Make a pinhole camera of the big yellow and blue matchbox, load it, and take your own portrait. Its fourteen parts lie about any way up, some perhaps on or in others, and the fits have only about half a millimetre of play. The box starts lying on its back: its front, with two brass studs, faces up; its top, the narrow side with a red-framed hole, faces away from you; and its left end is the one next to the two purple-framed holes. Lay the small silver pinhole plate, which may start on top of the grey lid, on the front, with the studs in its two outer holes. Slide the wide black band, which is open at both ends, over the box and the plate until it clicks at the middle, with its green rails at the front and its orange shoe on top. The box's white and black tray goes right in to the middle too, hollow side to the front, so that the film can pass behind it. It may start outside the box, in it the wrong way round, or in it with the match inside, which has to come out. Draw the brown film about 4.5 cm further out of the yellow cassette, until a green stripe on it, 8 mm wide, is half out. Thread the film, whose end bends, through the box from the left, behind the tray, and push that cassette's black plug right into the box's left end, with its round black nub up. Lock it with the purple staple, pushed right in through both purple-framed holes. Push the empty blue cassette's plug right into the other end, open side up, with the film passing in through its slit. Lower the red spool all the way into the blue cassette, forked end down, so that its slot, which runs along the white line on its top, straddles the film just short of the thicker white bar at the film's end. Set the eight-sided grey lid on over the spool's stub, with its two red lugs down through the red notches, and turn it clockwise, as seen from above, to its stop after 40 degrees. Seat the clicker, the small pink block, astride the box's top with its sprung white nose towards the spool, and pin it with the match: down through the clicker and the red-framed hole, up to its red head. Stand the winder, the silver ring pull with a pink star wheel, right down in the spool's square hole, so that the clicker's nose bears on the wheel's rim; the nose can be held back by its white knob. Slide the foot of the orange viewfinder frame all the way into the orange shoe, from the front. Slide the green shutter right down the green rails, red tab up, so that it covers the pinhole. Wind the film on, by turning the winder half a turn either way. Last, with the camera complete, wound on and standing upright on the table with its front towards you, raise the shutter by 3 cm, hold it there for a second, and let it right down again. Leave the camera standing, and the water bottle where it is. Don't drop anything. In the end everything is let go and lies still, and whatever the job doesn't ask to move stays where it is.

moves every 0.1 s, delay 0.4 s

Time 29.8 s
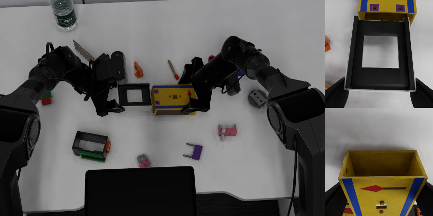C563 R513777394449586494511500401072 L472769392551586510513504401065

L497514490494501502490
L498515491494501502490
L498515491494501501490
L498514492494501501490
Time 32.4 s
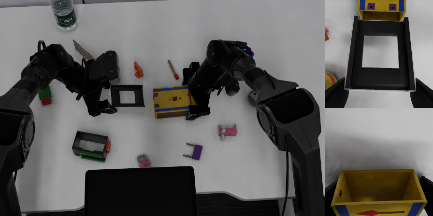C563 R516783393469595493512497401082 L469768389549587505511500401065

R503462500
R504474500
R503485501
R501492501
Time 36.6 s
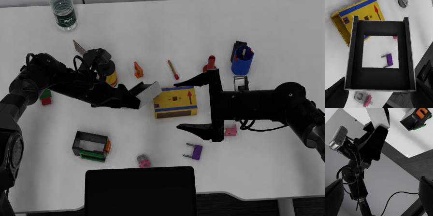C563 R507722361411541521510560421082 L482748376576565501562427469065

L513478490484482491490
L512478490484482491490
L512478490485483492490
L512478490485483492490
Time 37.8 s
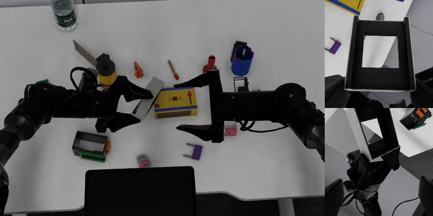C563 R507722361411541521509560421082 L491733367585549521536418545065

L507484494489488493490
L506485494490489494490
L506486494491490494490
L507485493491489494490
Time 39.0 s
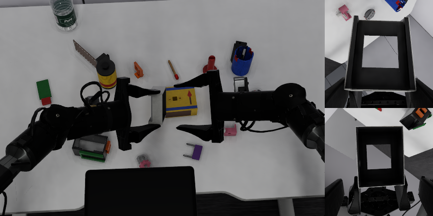C563 R507722361411541521509560421082 L497723360581545538497439579065

L502490500
L502489500503500498490
L502489499503500498490
L502491500
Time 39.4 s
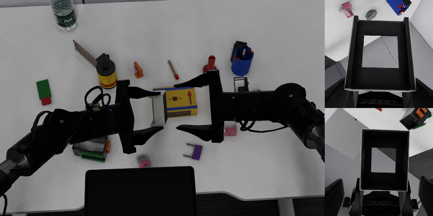C563 R507722361411541521509560421082 L498723359579547540492444582065

L501494500
L501497500
hold
hold
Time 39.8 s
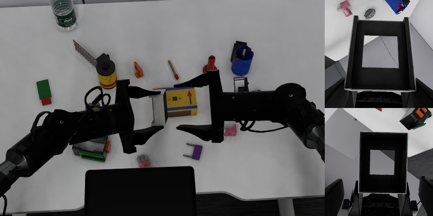C563 R507722361411541521509560421082 L498721359579545541491442581065

hold
hold
R493504503
R487507506
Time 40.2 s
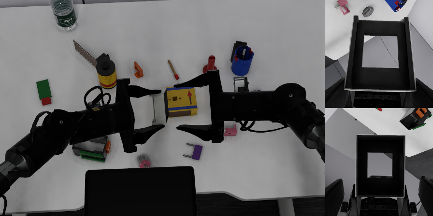C563 R507722361411541521509560421082 L498720359580544541491442581065

R486508507499501499500
R486507507
R487504508
R488502508
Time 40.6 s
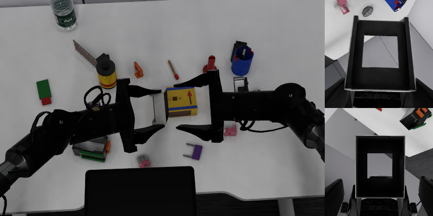C563 R506723361411541520509559420082 L498720359580544541491441581065

R491500507
R492500506
R492500506
R491501506
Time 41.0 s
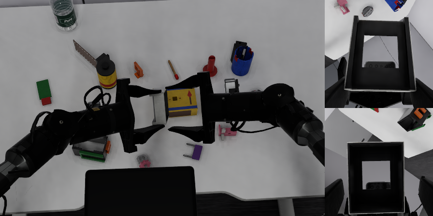C563 R502726362411542519510558419082 L498720359580544541491441581065

R491501507
R493499506
R495498505
R497498504
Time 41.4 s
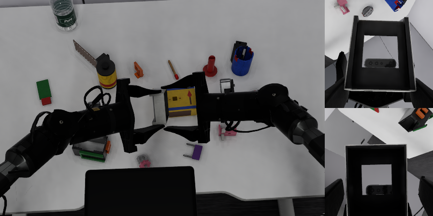C563 R500727363411542520509558419082 L498720359580544541491441581065

R497498504
R497498504
R498498504
R498498503
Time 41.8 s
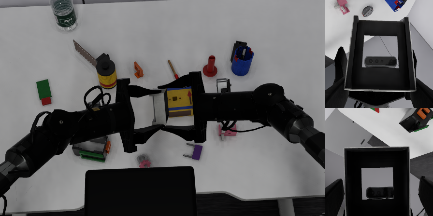C563 R499728363411542520509558419082 L498720359580544541491441581065

R499499502
hold
hold
hold
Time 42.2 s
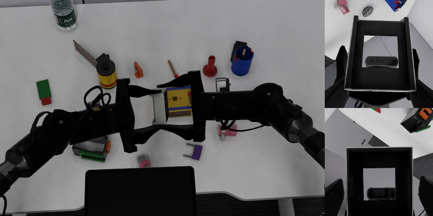C563 R498727364412542521509559420082 L498720359580544541491441581065

R500500500500500501472
R500499500500500501472
R500500500500499500485
R500500499499499500489
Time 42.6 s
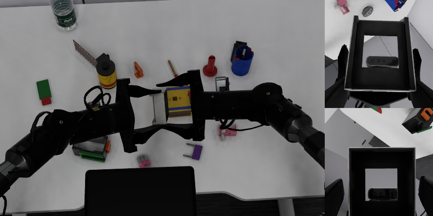C563 R498727364412542521509559420082 L498720359580544541491441581065

R500500499499499500489
R500500498499499500489
hold
hold
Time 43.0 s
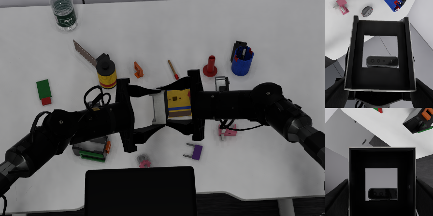C563 R498727364411541521509560420065 L498720359580544541491441580065

hold
hold
L500500500499500500514
L500500500500500501510
L500500500500500501506
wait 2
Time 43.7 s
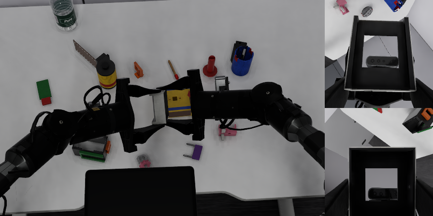C563 R498727364411542521509559420065 L498720359580544541491441580067

hold
L492496497
L487493494
L484492493
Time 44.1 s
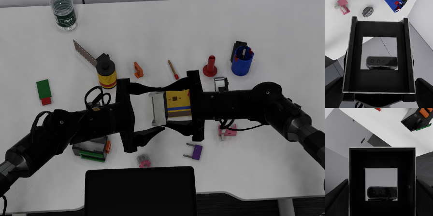C563 R498727363411541519510558419065 L498720359579545541491442581075

L488498495
L488500495
L489501496
L489501495
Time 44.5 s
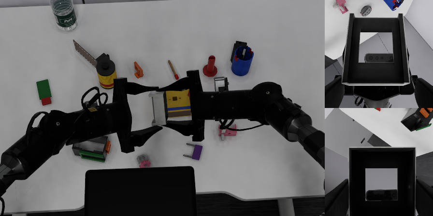C563 R498727363411541519510558419065 L496717358580544542491440580075

L490502495
L490503495
L490503495
L491503496
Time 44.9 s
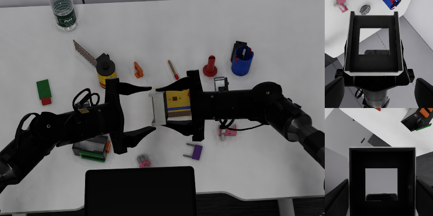C563 R498727363411541519510558419065 L493715357580543542491440579075

L494504497
L496505498
L497506499
L497506499
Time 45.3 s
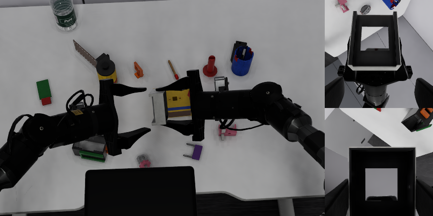C563 R498727364411541520510559420065 L491714355580543542491440579075

L497506499
L498506499
L498505499
L499503499
hold
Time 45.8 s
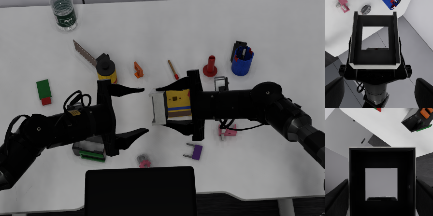C563 R498727364411541520509559420065 L490714355580543542491440580075

hold
hold
hold
R500494502505499500490 L501512509496500500500
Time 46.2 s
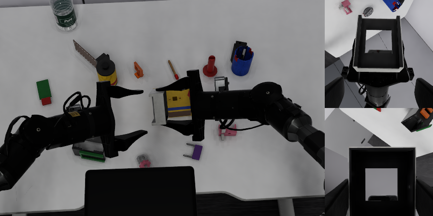C563 R498727364411541520510559420065 L490715355579544541491441580075

R500488504509498499490 L502524517492499501500
R500482506513497499490 L503535523488499502500
R500483508515496498490 L504539525487499503500
R500488508516495496490 L505538526487500503500
R500493508516494495490 L506535527488500502500
R501496509515494494490 L506534528488499502504
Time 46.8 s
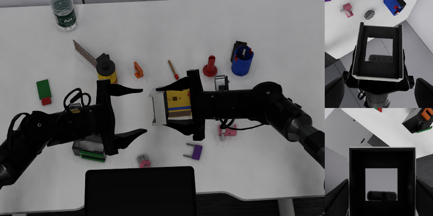C563 R498726364411541521512563423065 L489721359579548539491446584075

R501498509515493494490 L505535527488499501500
R501500509514493494490 L505535527488499501500
R501501509514493494490 L505535527488499502500
R500501508514493494490 L505535527488499502500
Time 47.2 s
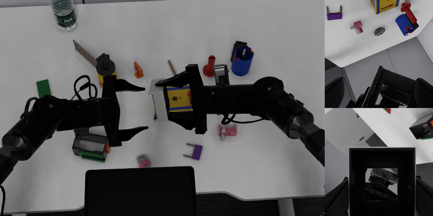C563 R498723366412541522518573435065 L490733365577555533492458590076

R500501507513492494490 L505535527488499502500
R500501508513492493490 L504536526487499502500
R501501508514492493490 L504537526487499502500
R501501507514492493490 L504537525487500502500
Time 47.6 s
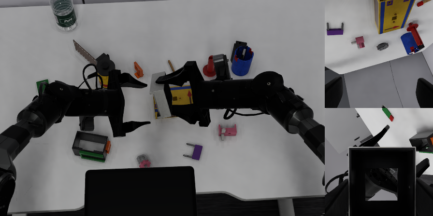C563 R499724369413543523527581448065 L490745374575561526491470595078

R501502507513491493490 L504538525487500503506
R501503508513491493490 L504538525487499503506
R501504507513491493490 L504538525487499503500
R502506508514489492490 L502526516491499502500
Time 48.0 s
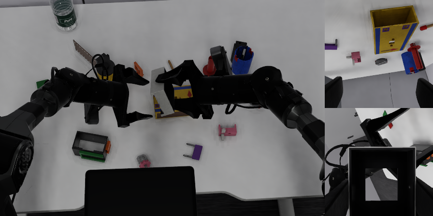C563 R500725372414546523536586464065 L491757382573566518490484598078

R503508509516488491490 L501514507494500501500
R504510510517487489490 L501505502
R505512510517486488490 L501502501
R506512510517485488490 L501502501
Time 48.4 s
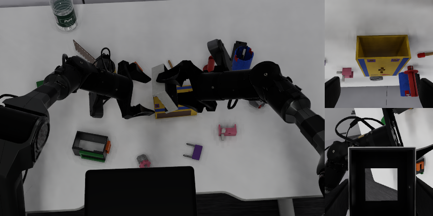C563 R501727374416549523545587480065 L492768391571569510490497599084

R506513510517485488490 L501503501
R506513510517485489490 L501502500
R506513511516485489490
R507513511516484488490
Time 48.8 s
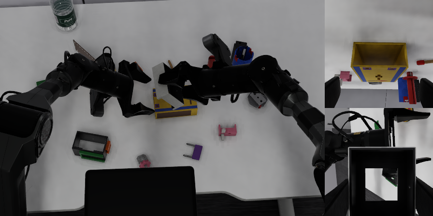C563 R503732379420555522558581506065 L492770392571570507490500599084

R508513511516484488490
R509514510515483488490
R509514510515483488490
R509514510515483489490
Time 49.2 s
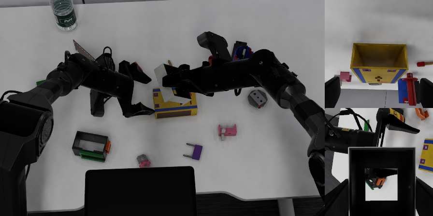C563 R506737382424561521564570530065 L492771392571570507490501599084

R510514511514483489490
R510514511514482489490
R511514511514482488490
R511515510513482488490
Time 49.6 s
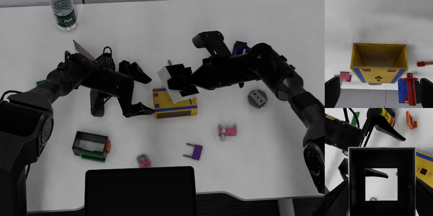C563 R509742386428567519565555553065 L492771392571570507490501599084

R512515510513482488490
R513515510512482488490
R513516510512481489490
R514518509511481488490
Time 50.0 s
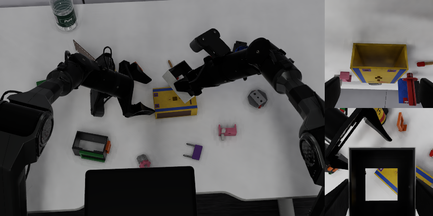C563 R513747390434573517559536572065 L492771392571570507490501599084

R514520508510480488490
R515522508508480488490
R516523507508480488490
R517524506507479489490
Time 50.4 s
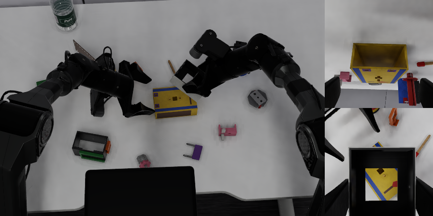C563 R518753394440578515546518587065 L492771392571570507490501599084

R517524505507479489490
R518525504506478489490
R518525504505478489490
R517525502503480490490
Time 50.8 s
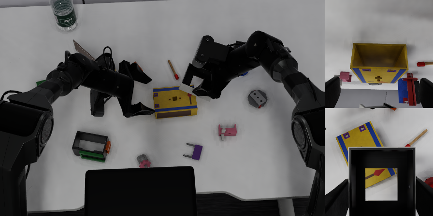C563 R523761396448584511527504596065 L492771392571570507490501599084

R514522500502484492490
R511518498500487494490
R509515498500490495490
R507518495498493495490
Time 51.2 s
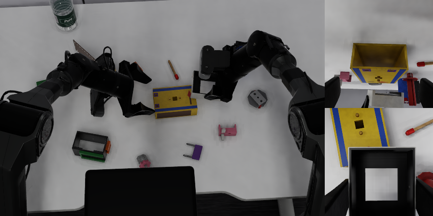C563 R530770398456589506503495600065 L492771392571570507490501599084

R506520493496496496490
R505523491495497496490
R505525490494497496490
R504526488493496496490
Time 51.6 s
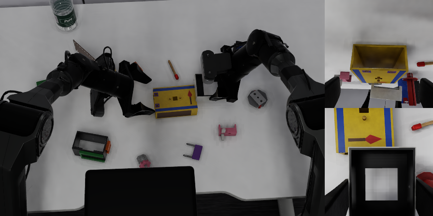C563 R530771399457590505494492599065 L492771392571570507490501599084

R504528486492496495490
R504528486493496495490
R504527487493497495490
R504527487493497495490
R504527486493497496490
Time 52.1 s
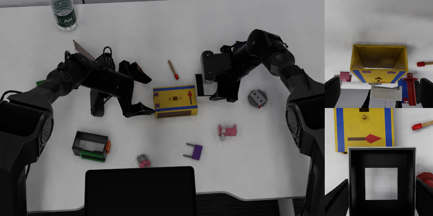C563 R530771399457590504493492599065 L492771392571570507490501599084

R504527487493496496490
R504527486493496495490
R504527486493496495490
R504527487493496496490
R505527487493497496490
R504527487493496495490
R504527487494496495490
R504527487493496496490
R505527487493497496490
R504527486493496495490
R504527487494496495490
R500500500500500500490
hold
R500504498
R500504498
R505503497
R510502497
R512505495498499498490
R511508493497499496490
R506511491496498495490
R502514490495498494490
R499513490495499495490
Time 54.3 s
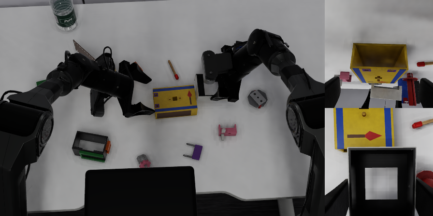C563 R533772399458591504493493599065 L492771392571570507490501599084

R497513490495499496490
R495512491495499496490
R495511491495499496490
R496509492496500497490
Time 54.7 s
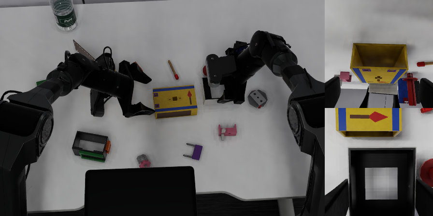C563 R536775398464593502490494599065 L492771392571570507490501599084

R494507494497500498490
R491507495
R490507496
R492506497
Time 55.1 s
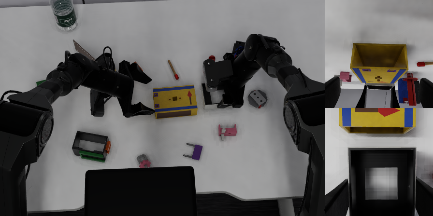C563 R536778396467594499489497599065 L492771392571570507490501599084

R494503498
R496502498
R496502498
R496502499
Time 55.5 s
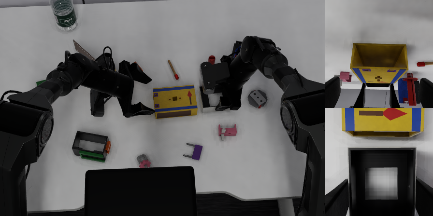C563 R534779395468595497489499599065 L492771392571570507490501599084

R496502498
R496501498
R497501499
R499502499
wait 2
